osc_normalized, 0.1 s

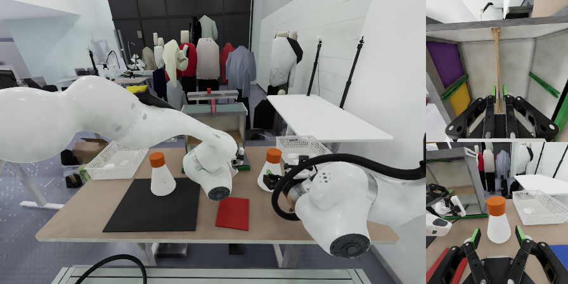R 434 -257 131, 97 5 -23, 5 -100 0, 81. L 642 -14 151, 100 5 0, 0 1 -100, 16. Camera -102 -43 547, 88 4 -47, 3 -100 -4

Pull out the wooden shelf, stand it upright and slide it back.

[0.000, 0.000, 0.000, 0.000, 0.000, 0.000, -1.00, -0.001, 0.001, -0.003, 0.000, 0.000, 0.000, 1.00]
